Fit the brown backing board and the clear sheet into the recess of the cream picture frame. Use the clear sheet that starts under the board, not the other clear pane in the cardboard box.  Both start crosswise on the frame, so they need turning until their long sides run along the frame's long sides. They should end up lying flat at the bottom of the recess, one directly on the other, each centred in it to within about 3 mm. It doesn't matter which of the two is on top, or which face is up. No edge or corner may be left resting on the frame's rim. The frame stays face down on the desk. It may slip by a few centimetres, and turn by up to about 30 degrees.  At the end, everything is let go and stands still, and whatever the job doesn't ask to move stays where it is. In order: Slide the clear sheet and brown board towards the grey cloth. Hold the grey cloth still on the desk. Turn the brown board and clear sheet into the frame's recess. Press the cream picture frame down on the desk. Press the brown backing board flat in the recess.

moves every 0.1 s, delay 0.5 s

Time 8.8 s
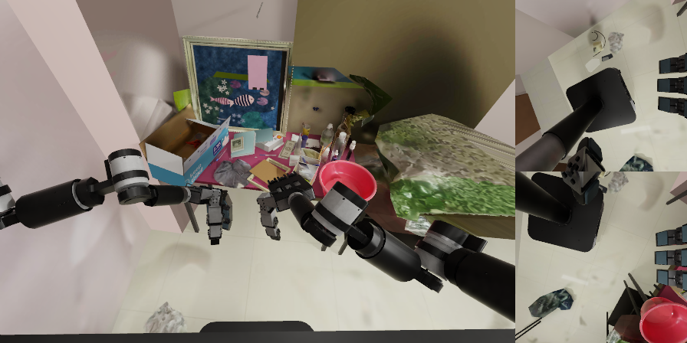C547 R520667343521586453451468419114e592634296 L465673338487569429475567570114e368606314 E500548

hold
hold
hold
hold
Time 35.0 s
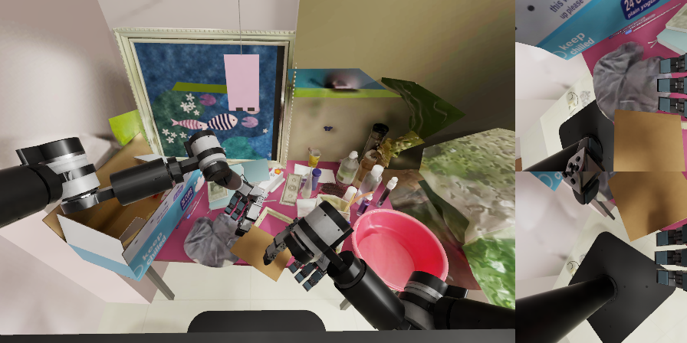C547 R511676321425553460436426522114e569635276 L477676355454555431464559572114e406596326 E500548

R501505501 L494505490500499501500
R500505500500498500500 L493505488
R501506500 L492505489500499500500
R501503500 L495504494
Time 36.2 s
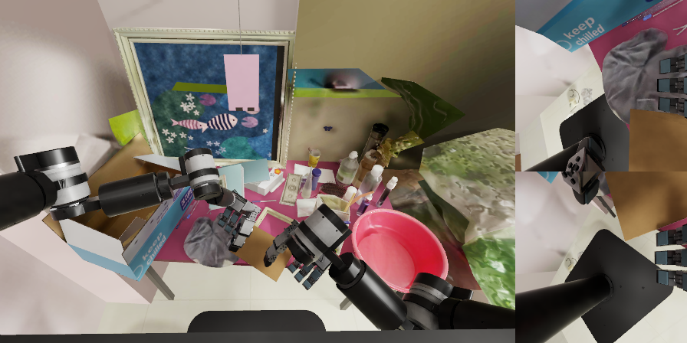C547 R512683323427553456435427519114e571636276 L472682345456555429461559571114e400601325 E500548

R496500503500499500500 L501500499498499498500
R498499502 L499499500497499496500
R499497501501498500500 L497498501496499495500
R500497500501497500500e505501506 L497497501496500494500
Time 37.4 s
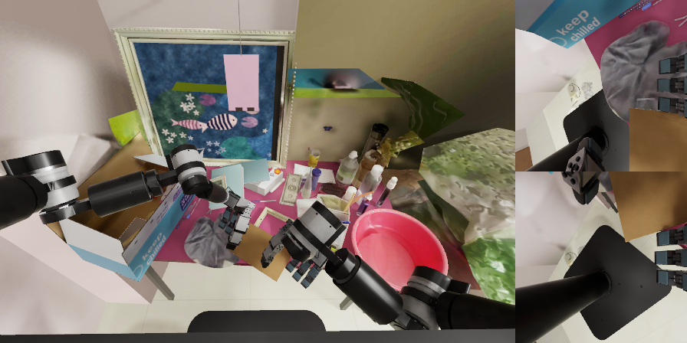C547 R510683323431553451433428516114e571636279 L470682346461554425468568566114e391603325 E500548

R499499501 L502499499e498495503
L502500499e499495503
L502499499
L502499498
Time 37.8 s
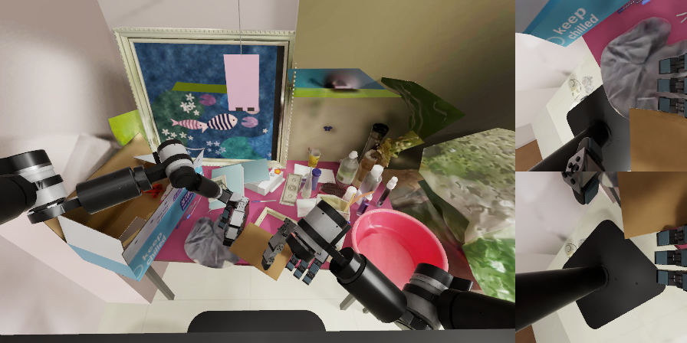C547 R511680322439554442430429507114e573636281 L469679347465553422474574562114e386602325 E500548

hold
R499499502
R499499502
R493494505501497501500 L493494498499495499500
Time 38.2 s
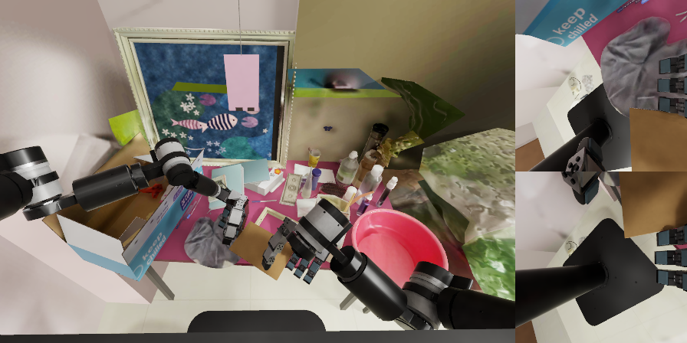C547 R511680322440554442430429506114e573636281 L469678348466553422475575562114e384601326 E500548

R487488508501493501500 L483488496499492499500
R485484514501488501500 L478485492500487500500
R485482517501484501500 L476483490500483500500
R488484519501483501500 L480486489500483500500
R492488519500483501500 L486490489500482500500
R496492517500486502500 L492494490500484500500
R498494515501488502500 L497496490500486500500
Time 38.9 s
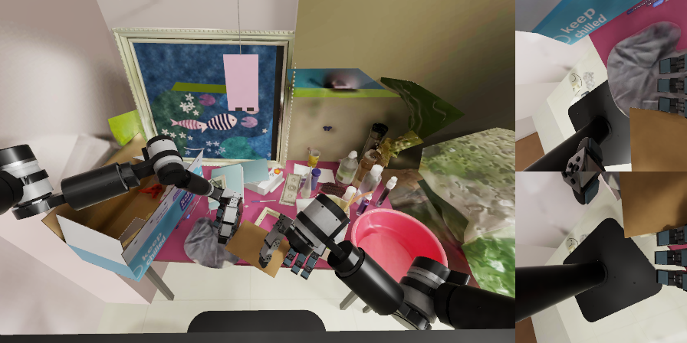C547 R508676324448554434429429498114e571634286 L463674345477553418468575558114e377600326 E500548

R499496513501489501500 L499497491500489500500
R500497513500490501500 L502498493500489500500
R501497514500489501500 L505498493500488499500
R501498513500489501500 L505499492500489499500
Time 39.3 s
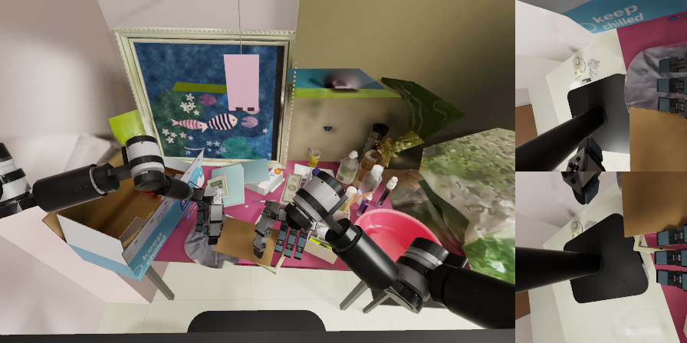C547 R505671331464554424432429482114e571630293 L457669341496553415455575549114e370598325 E500548

R502499513500490501500 L507500493500489499500
R503499513500490501500 L509500493500489499500
R503499513500489502500 L510500493500488500500
R501500508500494502500 L507500496500493500500
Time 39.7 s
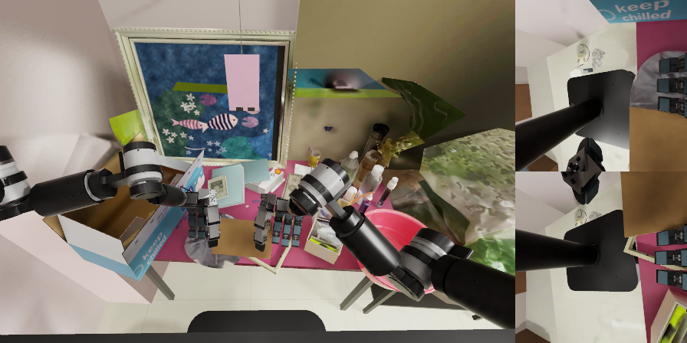C547 R506670336478554419437429469114e573628299 L456668338511553416446574540114e371600324 E500548

R501500508500495501500 L508500496500494499500
R503501511500491501500 L512501496500490499500
R504501512500490501500 L514502496500489499500
R502500508500494501500 L510501496500492499500
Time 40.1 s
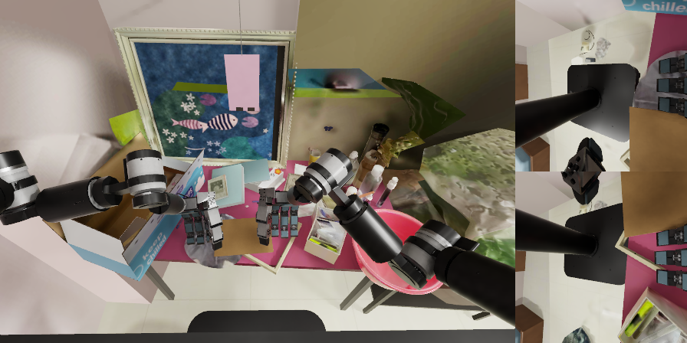C547 R508670342493554416443429459114e576627303 L459668335526553419440574530114e374602324 E500548

R502500508500494502500 L511501497500493499500
R504502510500492501500 L514502497500491499500
R504502511500492501500 L516502497500490499500
R503501510500492501500 L515502497500491500500
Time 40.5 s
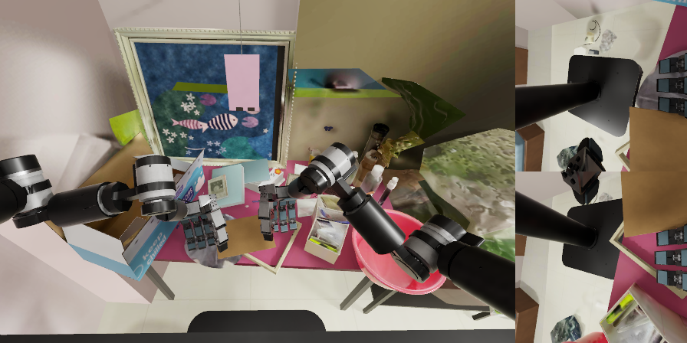C547 R510670346504554416449429452114e579626306 L462669333536553423437574522114e380605323 E500548

R504502509499493501500 L514502498500492500500
R504502508499493501500 L515502498500493499500
R504502508500493501500 L516502498501492499500
R504501509500493502500 L516502499501492499500
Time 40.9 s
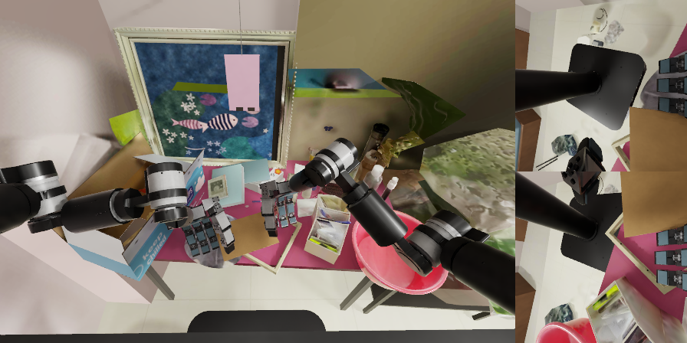C547 R512671350514555417455429445114e581624309 L467670331545553428435574514114e387608322 E500548

R503501507499495502500 L513501499500493499500
R502501506499496501500 L513501500500493499500
R503502506500494501500 L515502500500493499500
R504502507500494501500 L516502500500493499500
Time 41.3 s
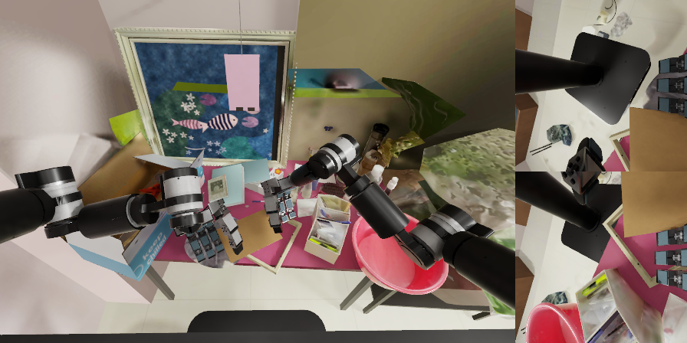C547 R515672355525554420462429440114e583623312 L472671330553553434433574506114e395610320 E500548

R503502507499495501500 L516502500501493499500
R503502507499494501500 L516502500501493499500
R502501504499496501500 L511501500500495499500
R502501504499497501500 L511501501500495499500
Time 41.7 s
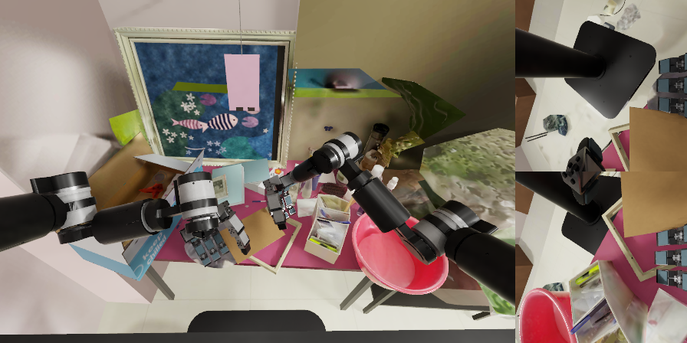C547 R518673359534555423470429436114e584621314 L478672330560553441433574499114e403611317 E500548

R503502505499495501500e496499499 L514502502501494499500
R503502506500495501500e496499499 L516502501501494499500
R503502505500496501500 L516503501500494500500
R504502505499495501500 L516502501500494500500
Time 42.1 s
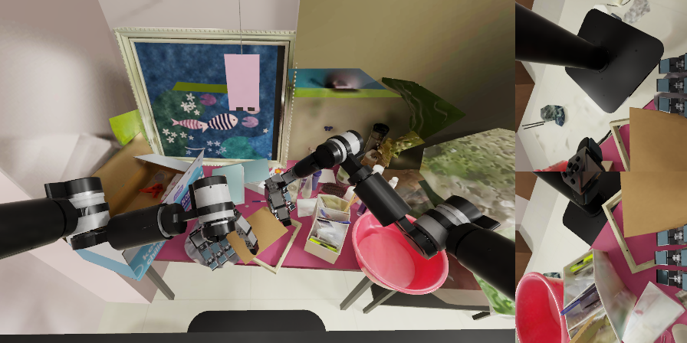C547 R520674362540554426475429434114e585619316 L484673329565553446433574493114e411612314 E500549

R504502505499495501500 L515501502501494499500
R503501505499496501500 L516502502501494499500
R503502505499496501500 L515502502501494499500
R502502504499496501500 L515501501501495499500
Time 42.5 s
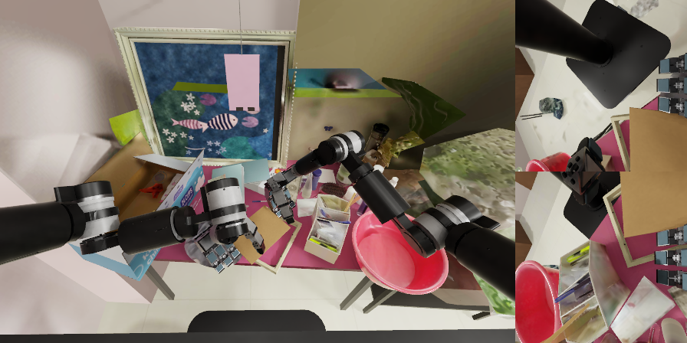C547 R522675365546555430480430432114e584619316 L488674329569554452434574488114e416612312 E500549

R502501503499496501500 L513501502500495499500
R502501502499497501500 L512501502500495499500
R501501502499498501500 L511501502501496499500
R501501502499498501500e494499498 L510500502501497499500
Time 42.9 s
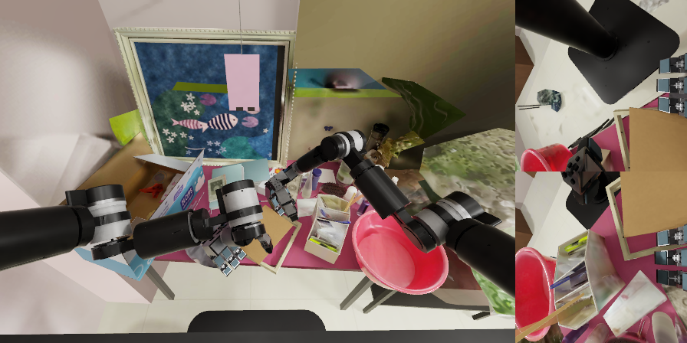C547 R525676369552555435487430430114e584617318 L495675330573554459435574482114e424611308 E500549

R501501502499498501500e494500498 L509501502501497499500
R500502500499498501500 L508501502501497499500
R500501500 L507500503501497499500
R500500500499499501500 L507500503
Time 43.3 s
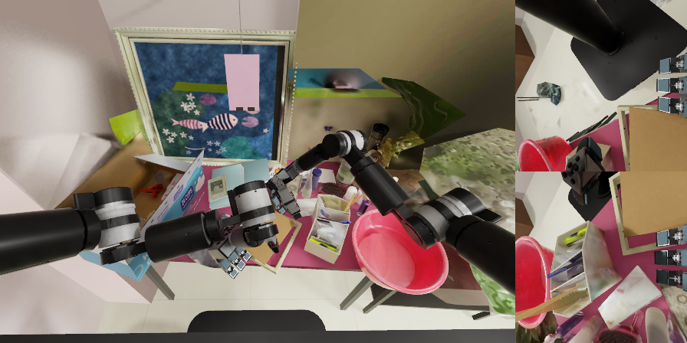C547 R527677371556555438491430429114e584615319 L499676330576554463437574478114e430609305 E500549

R500500500 L507500502501498500500
R499500500499500501500 L506500503501497500500
R499501500499499501500 L506499503
R500501500 L505500502
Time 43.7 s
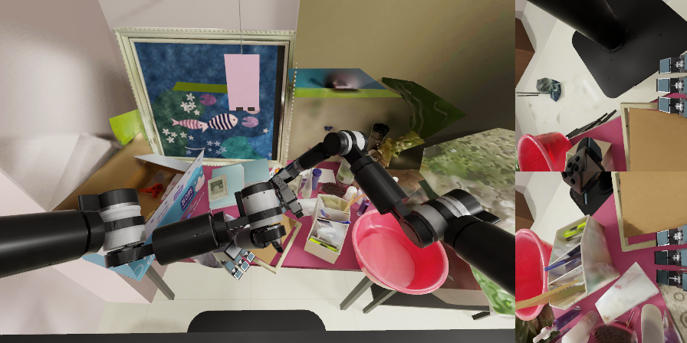C547 R528677372558555440494430429114e583615319 L502677330577554466438574476114e433608303 E500549

R500500499499500500500 L505500502501498499500
R499500499 L505500503
R499500499500499501500 L504500502
R499500499e495501497 L504499502501498499500
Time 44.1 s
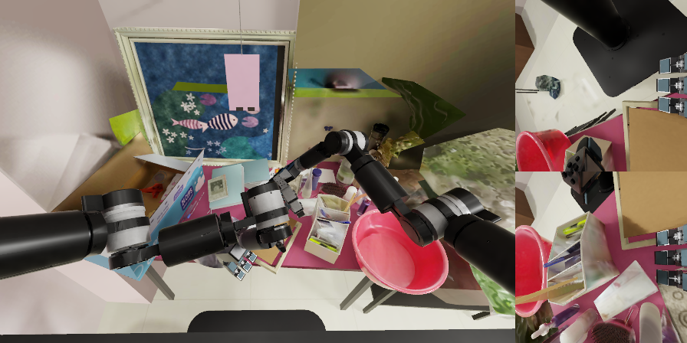C547 R529678373560555442496430429114e583614320 L504677330578554468438574474114e436606302 E500549

R499501499e493500498 L504499503
L503500503
R499500499499500500500 L504500502
R499500499 L504500502500498499500
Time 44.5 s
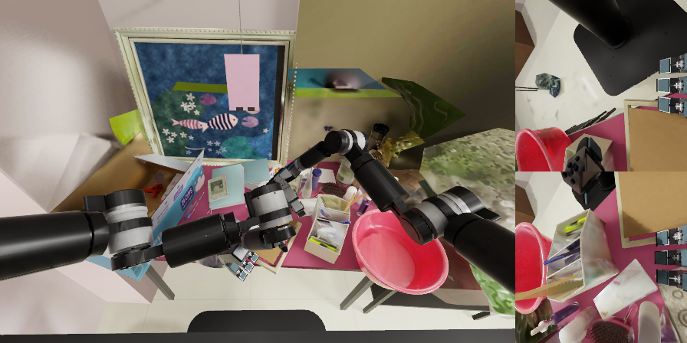C547 R530678373561555443497430429114e582614320 L505677330578554469438574473114e438605301 E500549

R499500499499500501500 L504500503
R499501499 L504500503
R499500499499499501500 L503499502501499500500
R499500499 L503499502
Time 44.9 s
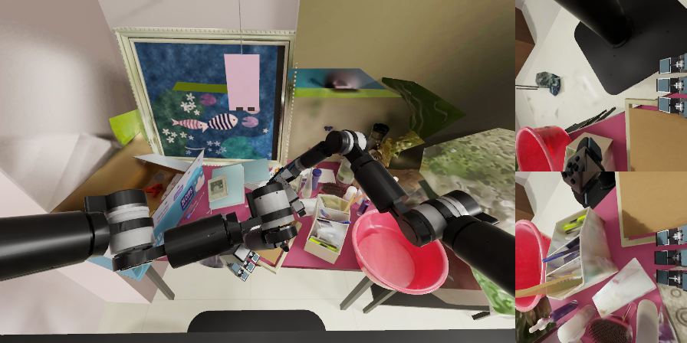C547 R530678374561555444498430429114e581614320 L506677330579554470439574473114e439604300 E500549

L503500503501498499500
R499500498 L502500503
R498500498 L502499502
R498500498 L502499502
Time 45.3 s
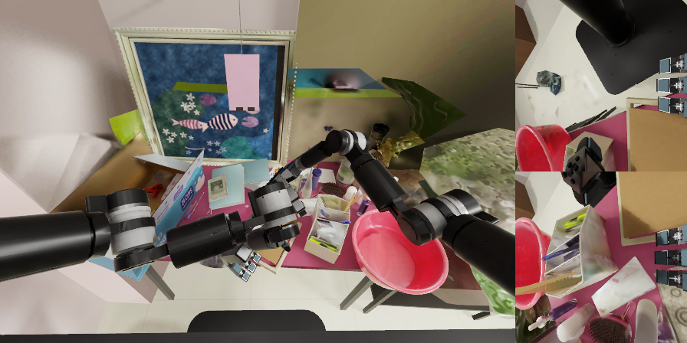C547 R531678374562555445499430429114e581613320 L507678331579554471439574471114e440603300 E500549

R498500498 L501499502
R498500498 L501500502
R498500498 L501500503
R498500498 L501499502
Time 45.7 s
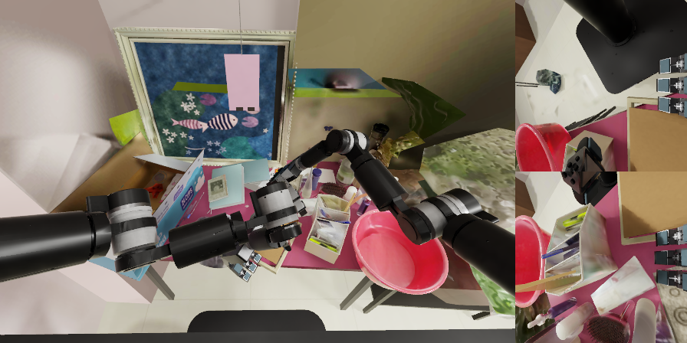C547 R531678375562555445499430429114e581613320 L508678331580553472440574471114e441603300 E500549

R498500498 L501499502
R498499498 L501500502
R498499498 L501500502
R498499497499501500500 L500500502
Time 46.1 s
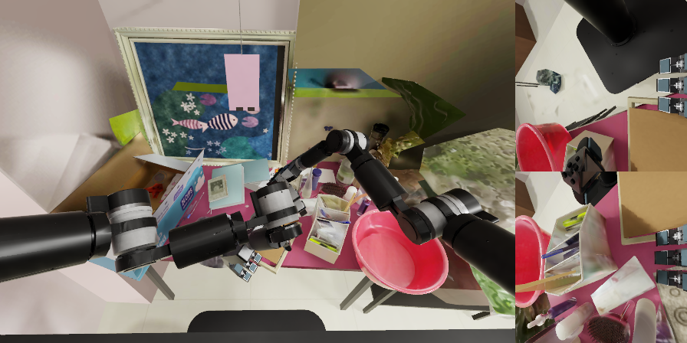C547 R531678375562555445499430429114e581613320 L508677331580553472440574471114e441603299 E500549

R497499497498502499500 L499501501500501499500
R497499497 L498502501
R497498497 L498502502501500498500
R497498496499502500500 L498501501
R497499497
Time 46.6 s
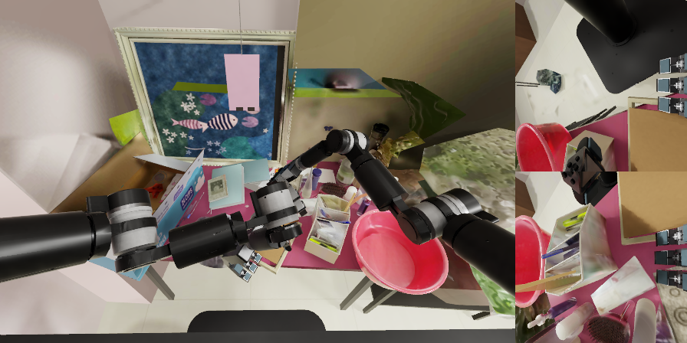C547 R531678374562555445499430429114e581613320 L508677331580553472440574471114e441603300 E500549

R498501498 L500501502
R499502498 L501502502
R499502498 L501502502
R498503498 L501502502
